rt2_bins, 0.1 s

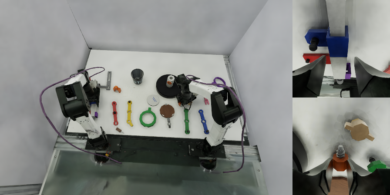R 295 -169 20, 13 -20 -97, -84 -55 0, 25. L 241 413 33, -4 -1 -100, 16 -99 0, 53. Camera -159 42 930, 47 3 -88, 6 -100 0

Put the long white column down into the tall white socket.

0 128 128 128 128 128 128 255 128 128 128 128 128 128 116
